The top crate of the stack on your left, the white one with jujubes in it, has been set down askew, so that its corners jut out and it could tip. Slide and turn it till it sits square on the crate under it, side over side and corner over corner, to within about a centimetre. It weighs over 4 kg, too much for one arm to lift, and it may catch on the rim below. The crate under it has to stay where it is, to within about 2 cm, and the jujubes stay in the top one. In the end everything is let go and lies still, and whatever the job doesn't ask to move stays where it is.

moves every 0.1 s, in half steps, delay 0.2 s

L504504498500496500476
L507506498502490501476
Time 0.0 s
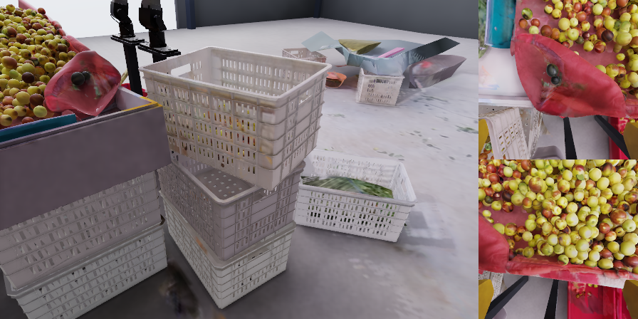C532 R314496585468588466429501570094 L372497520467589469433501574094

L516514493504476501489
L526516488505464504500
L538522482505446507500
L548524480505432507500
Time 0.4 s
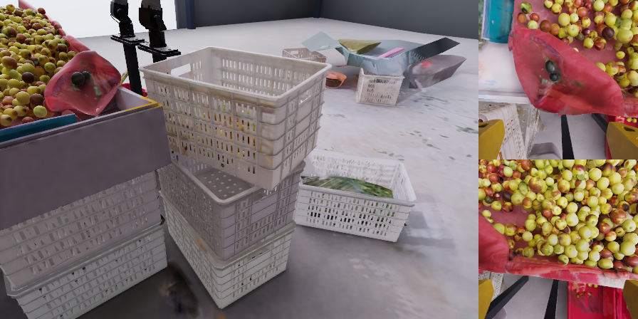C532 R314496585468588466429501570094 L374501519470591470427498568070

L559528479505418509500
L563532477507410511500
L570538478508400512500
L570542478508396512500
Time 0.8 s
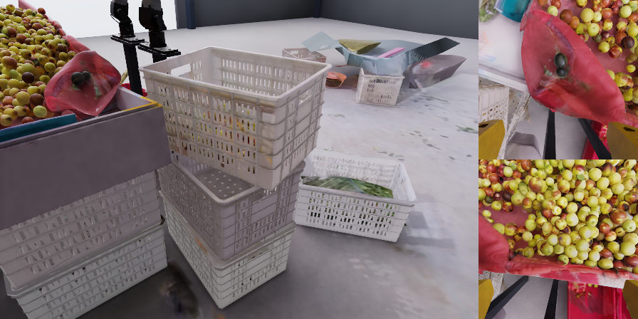C532 R314496585468588466429501570094 L380507517479592467409494541070

L575542479508392512500
L575542482507390511500
L574542483505390512500
L572542485505390512500
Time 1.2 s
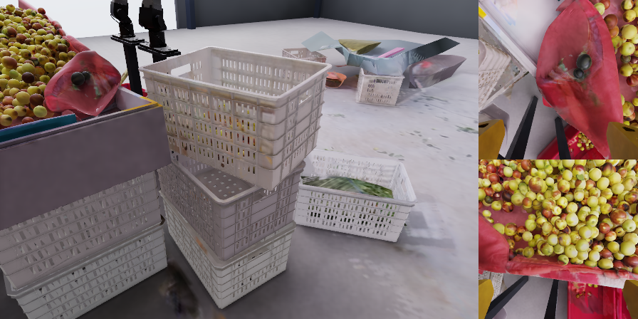C532 R314496585468588466429501570094 L390517515493594468401490491070

L574544486504390514500
L571546486505390512500
L570552491505390512500
L567554491507390511500
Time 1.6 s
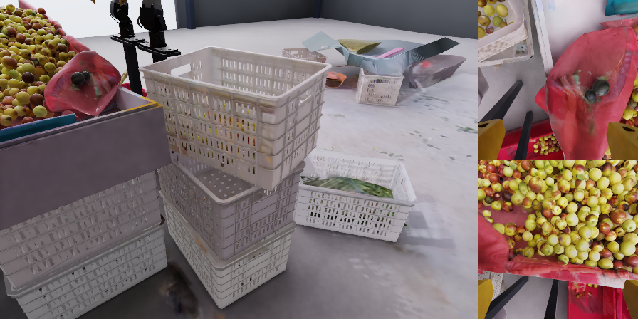C532 R314496585468588466429501570094 L400524514504596472421486441070

L568554497507392511500
L568554497505392512500
L567554501505392512500
L563554503506392515500
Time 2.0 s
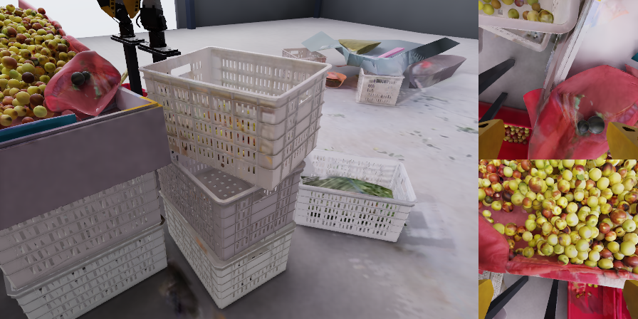C532 R314496585468588466429501570094 L412535513511598484470488405070

L559554504506394515500
L555556506504394517500
L550554508504398517500
L549552510504402517500
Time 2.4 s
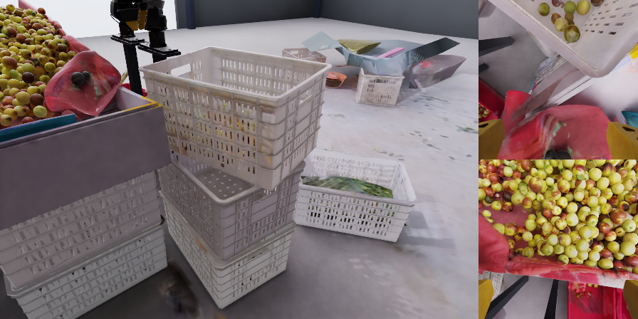C532 R314496585468588466429501570094 L421543513511599493517491402070

L544548510504408517500
L547546513502426523500
L528530510500452518500
L509514505501474511500
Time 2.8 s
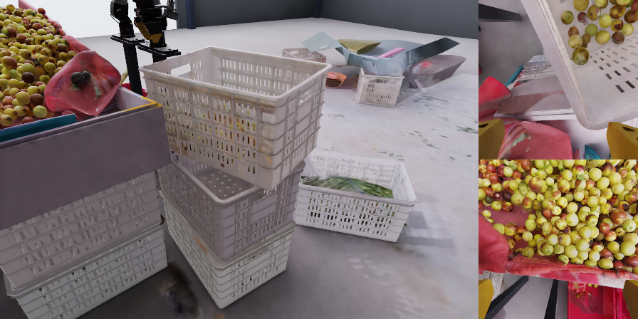C532 R314496585468588466429501570094 L430551515504600500560497420070

L497504497499488507500
L498504499499492504500
L501502498499494502500
hold
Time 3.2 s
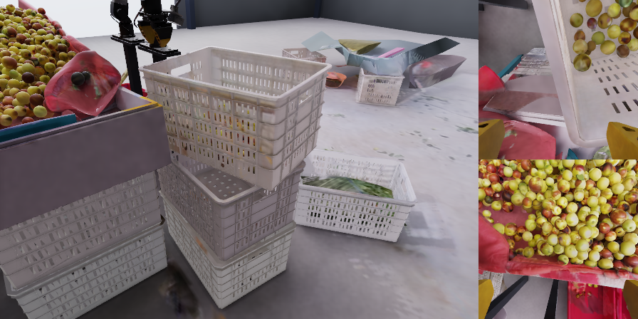C532 R314496585468588466429501570094 L431552516500600500567500426070

hold
hold
hold
hold
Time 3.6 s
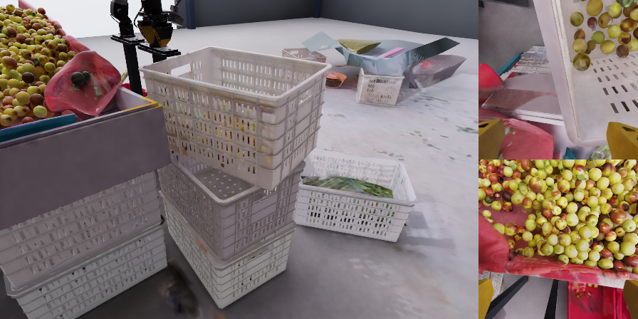C532 R314496585468588466429501570094 L431552515500600500569500427070

hold
L517532504501486508500
L516532503501486508500
L509522508504492508500
L496502502
L497498497
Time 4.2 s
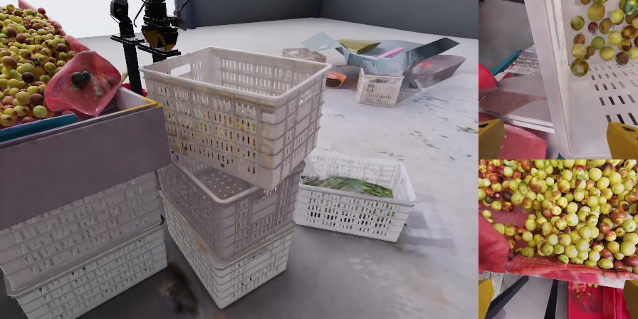C532 R314496585468588466429501570094 L433557516497600501573503432070

hold
hold
hold
L510498488500504497500
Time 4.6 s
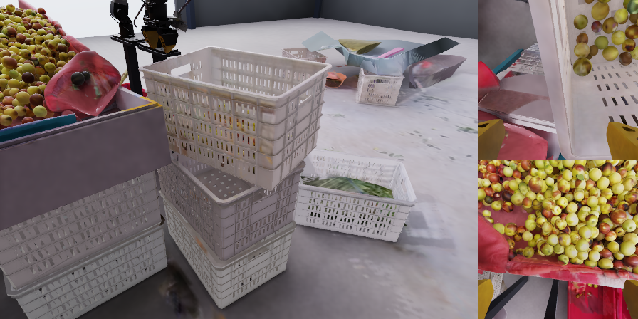C532 R314496585468588466429501570094 L433557516496600501573504432070

L521498478498508496500
L548496452496520489500
L574490426491532482500
L608486413491544477500
L631486417493554471500
L652488426494562466500
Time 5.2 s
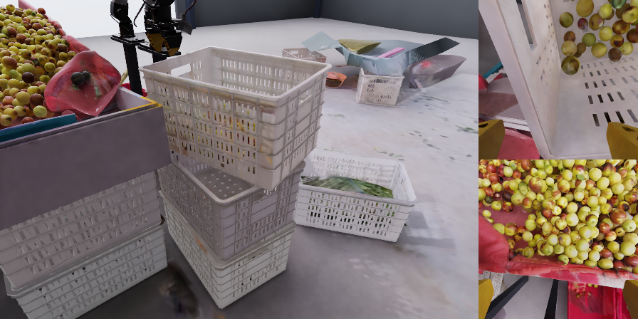C532 R314496585468588466429501570094 L442558507499600498567499426070

L660488438497568463500
L665488460501572462500
L668486476504574461500
L667486499509574461500
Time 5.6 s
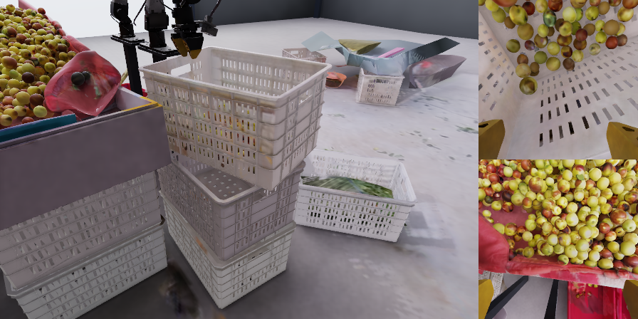C532 R314496585468588466429501570094 L466558496512599490545486412070

L664486512509574461500
L658486532512574461500
L650486544513574462500
L639486561517576464500
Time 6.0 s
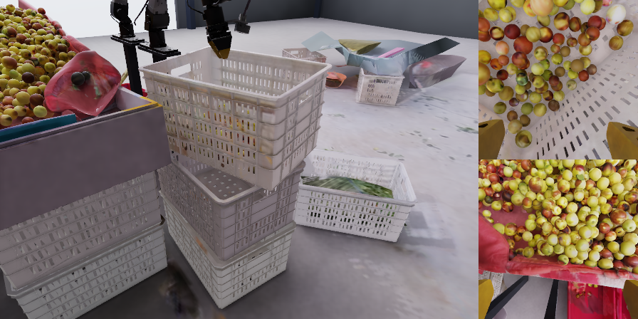C532 R314496585468588466429501570094 L493558498525596484513480403070

L630488569518576466500
L615486577517576467500
L601486581516576469500
L578488578516570474500
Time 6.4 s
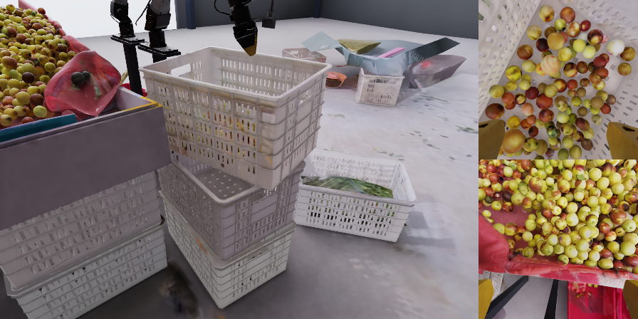C532 R314496585468588466429501570094 L516557512536591480481486403070

L559494573516564477500
L536498548513552482500
L520502529510542488500
L502506510507530495500
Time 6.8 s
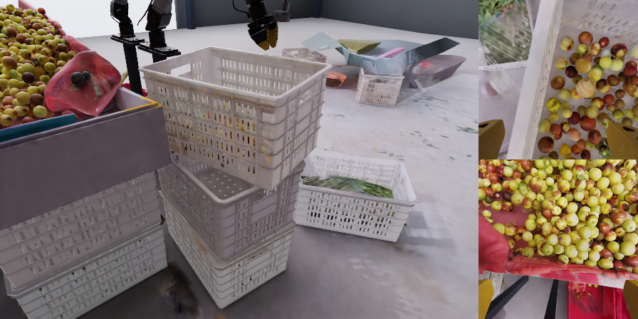C532 R314496585468588466429501570094 L529555527541588475456496411070

L500502497504522495500
L498502496501514498500
L498504496501510498500
L500504497501506498500
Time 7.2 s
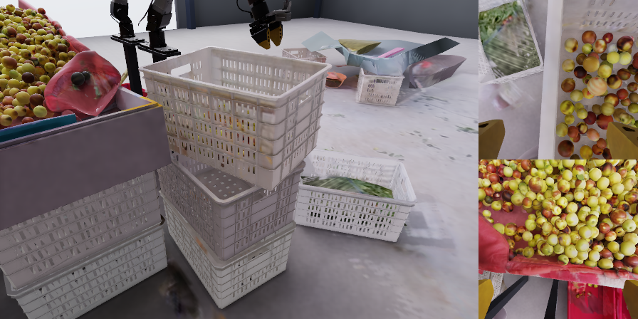C532 R314496585468588466429501570094 L529555528540587473446499416070

hold
hold
hold
L511526496
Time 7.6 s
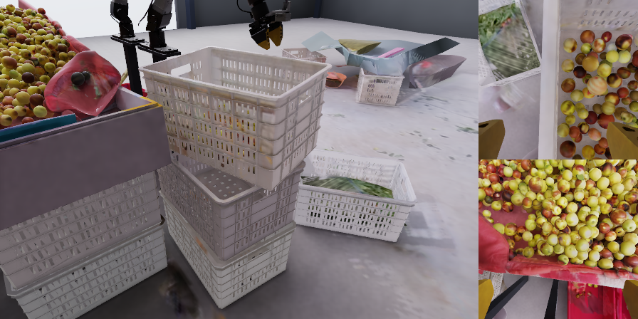C532 R314496585468588466429501570094 L529555528540587472444500417070

L521548494500502500500
L526572490502502504493
L529580490502500504493
L530562486500500500485
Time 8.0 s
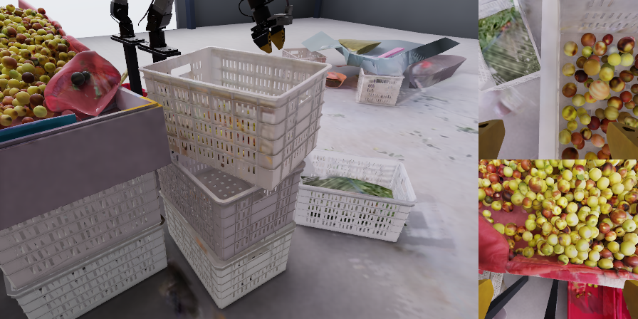C532 R314496585468588466428501570094 L532565527539588472443499418065

L534536484498500496488
L531508484497500495480
L528494485497500495485
L523486488498500493460
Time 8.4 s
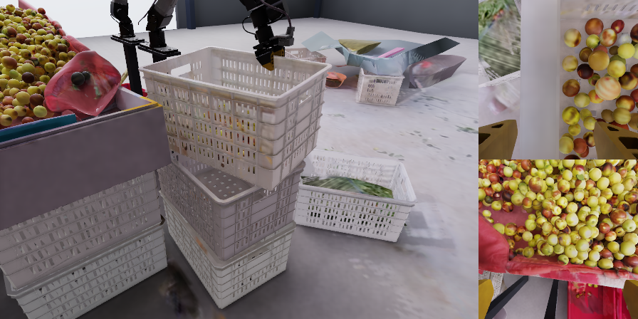C532 R314496585468588466428501570094 L534575526537589473443499418044

L520484488498500493462
L519484490497500495484
L517484488497500495486
L517484488497500495486
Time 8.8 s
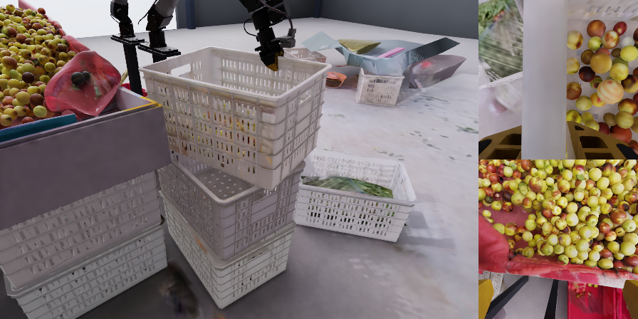C532 R314496585468588466428501570094 L534575526537589473443499418014

L517484488497500495486
L517484488497500495490
L517484488497500495490
L517484488497500495490
L517484488497500495490
L517484488497500495490
L517484488497500495490
L517484488497500495490
L517484488497500495490
L517484488497500495490
L517484488497500495490
L517484488497500495490
L517484488497500495490
L517484488497500495490
L513476482496506492490
L508468478498510490490
L508468478498510490490
L510470482498510490490
L511470483498510490490
L511470483498510490490
L511470483498510490490
L511470483498510490490
L511470483498510490490
L511470483498510490490
L511470483498510490490
L511470483498510490490
L511470483498510490490
L511470483498510490490
L511470483498510490490
L511470483498510490490
L511470483498510490490
L511470483498510490490
L511470483498510490490
L511470483498510490490
L511470483498510490490
L511470483498510490490
L511470483498510490490
L511468483498510490490
L511470483498510490490
L511470483498510490490
L510470485498508490490
L510470485498508490490
L510472485498508490490
L510472485498508490490
L509472486499508492490
L509474486499508492490
L510474488499508492490
L510474488498508493490
L510474488498506493490
L512470489498504490490
L515466489498502490490
L513468490496502492490
L513468490496502492490
L513466490498502490490
L515466489498502490490
L513466490496502492490
L513468490496502492490
L515468492496502492490
L515470492496502492490
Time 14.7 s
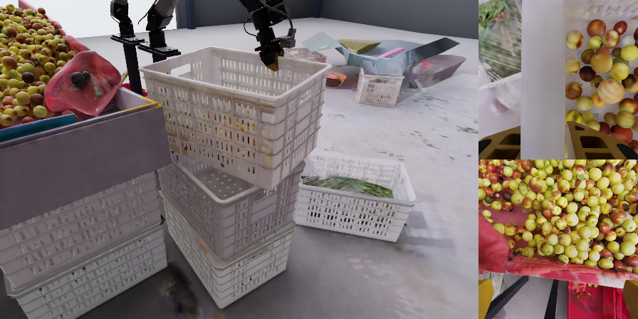C532 R314496585468588466428501570094 L535575526538589474443500418014

L514470493496502492490
L514472496495500493490
L511474499495500493490
L513474500495500493490
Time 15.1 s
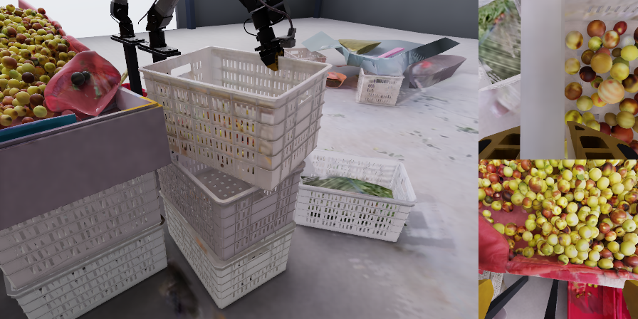C532 R314496585468588466428501570094 L535574525538589473442501419014

L511476499497500495490
L511476499497498495490
L511476499497500495490
L511476499497500495490
L511478499497498495490
L510478500497498495490
L510480500
L510480500
L510480500
L508480499
L507482501
L507482501
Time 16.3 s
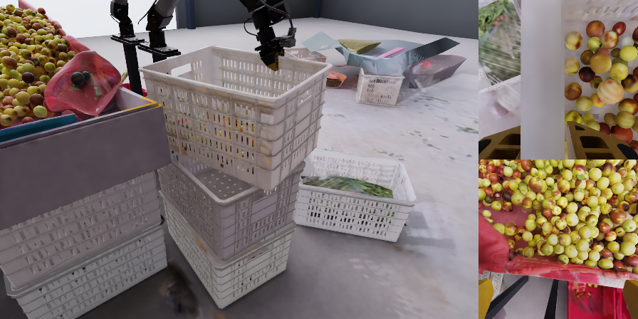C532 R314496585468588466428501570094 L535574525538588473441500419014

L506484499
L506482499
L506482499
L506484499
L506484499
L506484499
L506484499
L506484499
L506484499
L506484489497502497490
L508482481498504496490
L512482466498508496490
L515486457498512499490
L513498456500512500490
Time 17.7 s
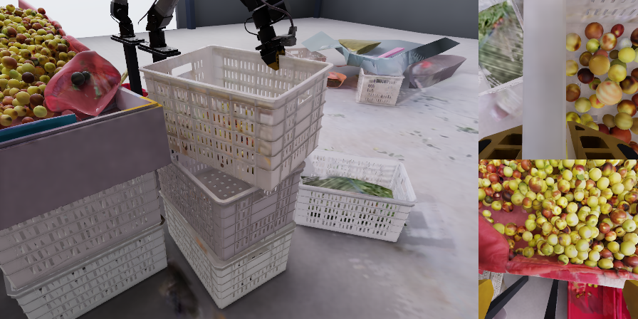C532 R314496585468588466428501570094 L536572523539587471439501420014

L500500500500500500490
L500500500500500500490
L492526519500488510490
L490536528500482516490
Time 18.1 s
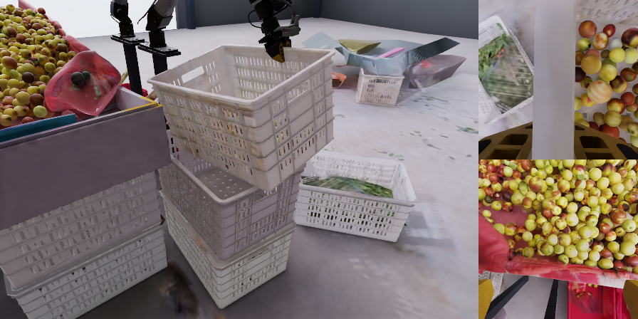C532 R314496585468588466428501570094 L539563515543582464427508432014

L490536528500482516490
L490536528500482516490
L493538528500482516490
L494540529500482516490
L501546530499482517490
L509550530500482518490
L516558534501482521490
L526564535499482523490
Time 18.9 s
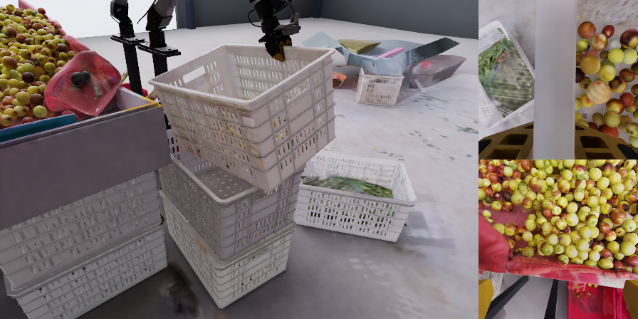C532 R314496585468588466428501570094 L539563515543583463427508432014

L536574538499478523490
L538582542499478523490
L540586543499476523490
L540590543501476524490
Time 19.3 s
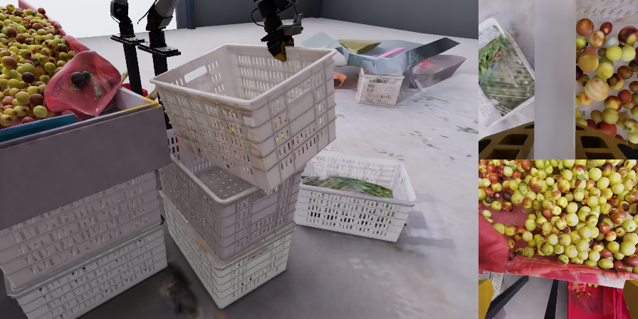C532 R314496585468588466428501570094 L541564515539584463426505433014

L541594544502476523490
L540598546502476523490
L535598545502476523490
L530598546503478521490
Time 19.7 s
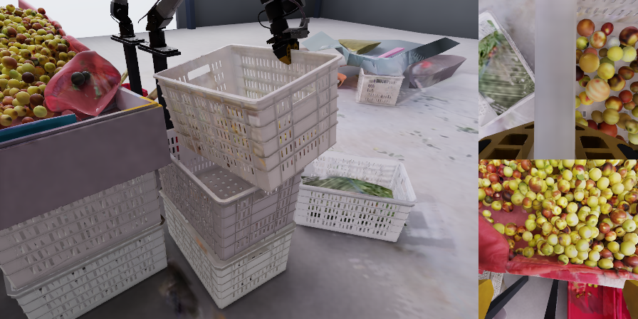C532 R314496585468588466428501570094 L546567516535586463426501433014

L527598546503478521490
L524598546505478519490
L523600548506476521490
L519602549506476521490
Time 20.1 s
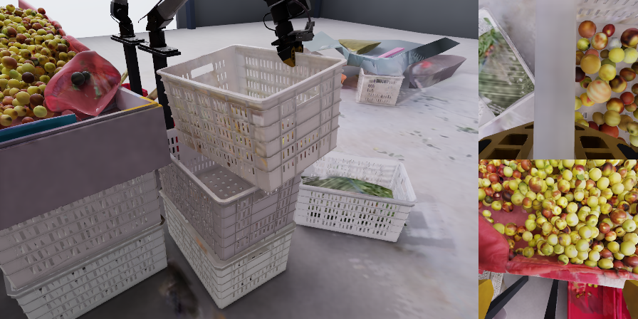C532 R314496585468588466428501570094 L549569516533586462426499433014

L518604551506476521490
L513606553508474522490
L511604553508474522490
L508600550508474522490
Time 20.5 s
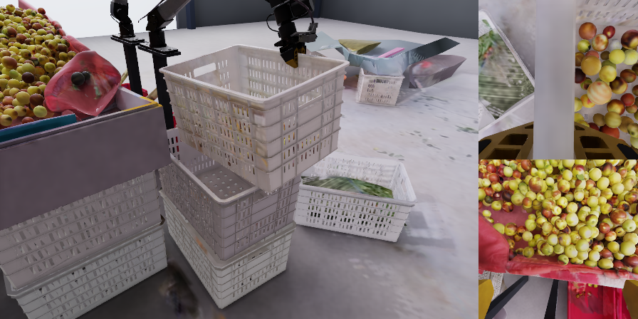C532 R314496585468588466428501570094 L551569516532586461425498434014

L505600551509474520490
L505598551509474520490
L503600552509474520490
L500596550509474520490
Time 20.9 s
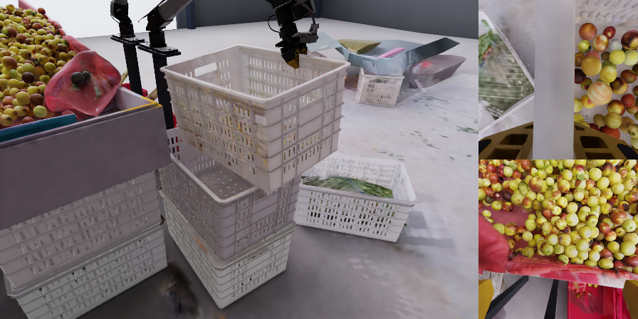C532 R314496585468588466428501570094 L552570516532586460425497434014

L494592547509476520490
L489586545508476522490
L482580540508478522490
L476574535509482523490
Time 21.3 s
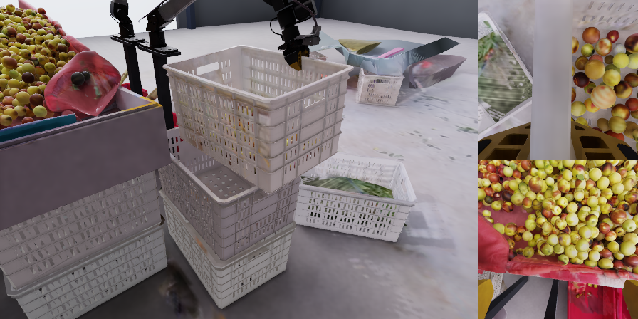C532 R314496585468588466428501570094 L555572517534585460427497432014

L471568528511484522490
L469564521509488520490
L466560516509490520490
L466558513507494519490
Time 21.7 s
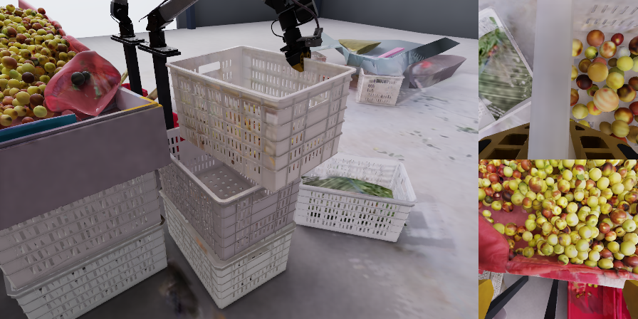C532 R314496585468588466428501570094 L557574520535586462430497428014

L467554509507496516490
L467552509507496516490
L470552509507496516490
L471548507506496515490
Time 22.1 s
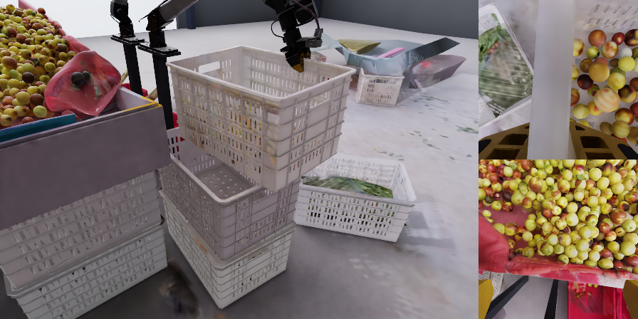C532 R314496585468588466428501570094 L557574520535586463431497428014

L472548508507496514490
L472548508507496514490
L474546507507498514490
L474546507507498514490
L474546507507498514490
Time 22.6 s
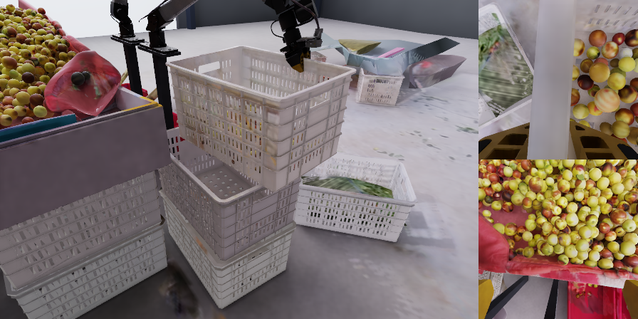C532 R314496585468588466428501570094 L557574520536586463432497427014

L474546507507498514490
L474546507507498514490
L474546507507498514490
L474546507507498514490
L474546507507498514490
L474546507507498514490
L500500500500500500490
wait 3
L497502500500500500540
L497502500500500500540
L499496492500508497532
L500478459492524491506
L498478449492530491500
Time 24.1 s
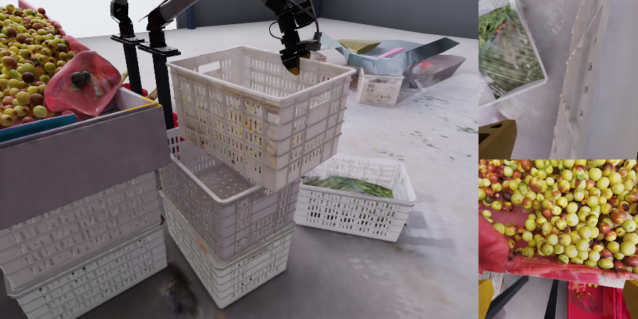C532 R314496585468588466428501570094 L557577528535589472442497418056

L497478451492530491500
L500478456492526491500
L499480460492522494500
L497472472497524495511
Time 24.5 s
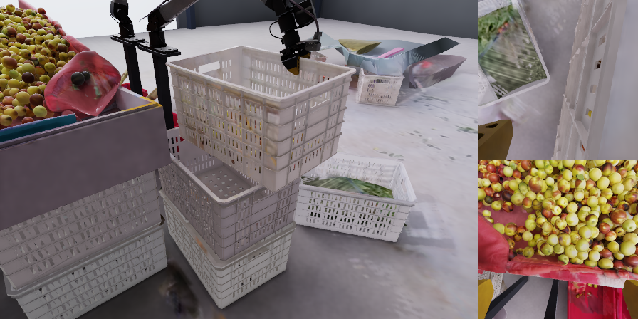C532 R314496585468588466428501570094 L556577526535589470439497421059

L497470487501524496511
L485456508504516498505
L479438519503510500500
L470412524
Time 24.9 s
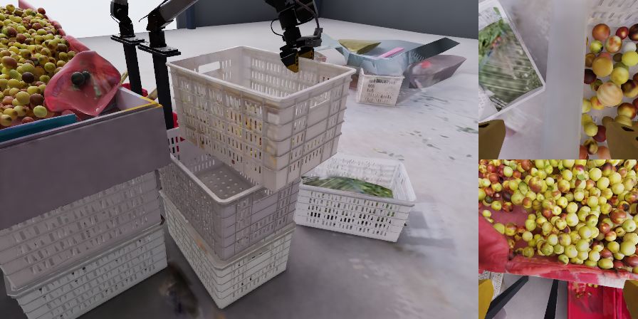C532 R314496585468588466428501570094 L556574523533588465430498428069

L467382524
L468382520498500493500
L468402517498498493500
L473444517
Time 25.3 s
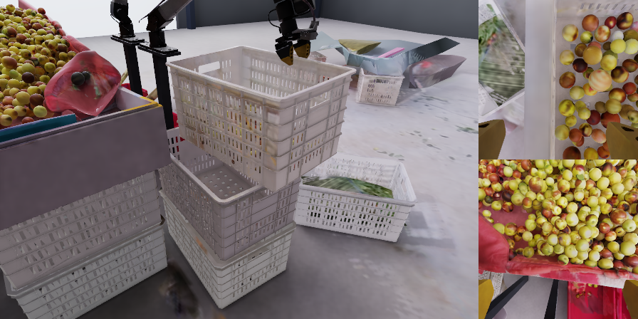C532 R314496585468588466428501570094 L551561524532588464428498431069

L479474516
L486488514
L487486513
L487484513
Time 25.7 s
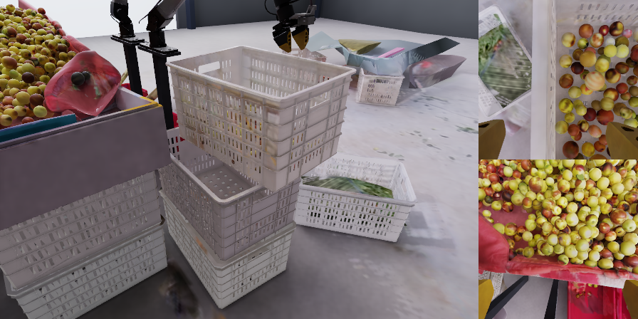C532 R314496585468588466428501570094 L549557524533587464428499431069

L487484513
L494482511
L501480508
L502486507
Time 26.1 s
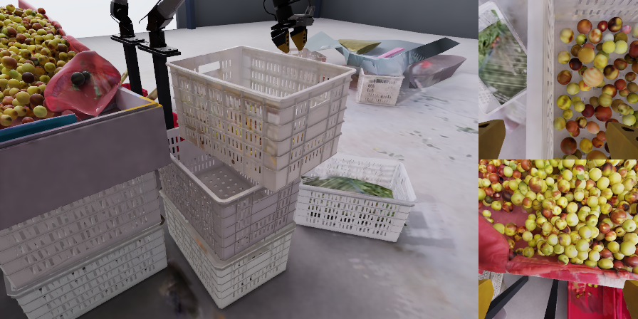C532 R314496585468588466428501570094 L547557525532588465428498431069

L501496508
L501502508
L501504506
hold
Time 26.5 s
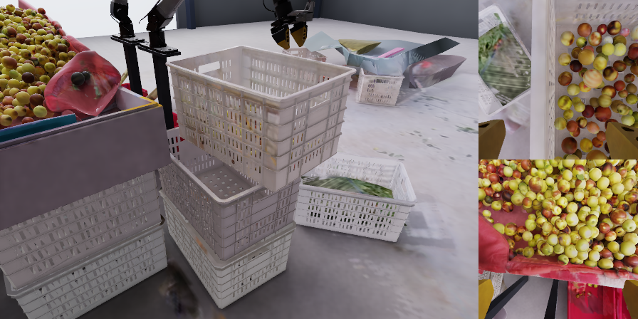C532 R314496585468588466428501570094 L548555525533587464428499431069

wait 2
L489504488
L476504475
L452502445
L433494418
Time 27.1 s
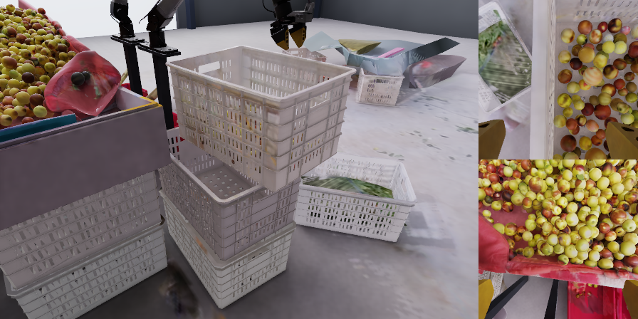C532 R314496585468588466428501570094 L546556526531588465429497430069

L407492389
L394494381
L389500390
L390504398501494498500
